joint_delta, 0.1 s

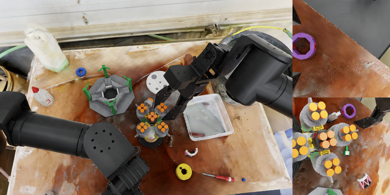R joints -66 -54 62 -118 -21 36 82, 382 -74 181, -22 46 -86, 90 44 1, 42. L joints -85 28 -106 -128 -24 -37 -82, 188 54 55, 1 1 -100, 78 63 1, 74. Camera 155 -5 761, 44 -3 -90, -7 -100 0

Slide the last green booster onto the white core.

R501501501502501500501458 L500500500500500500500501
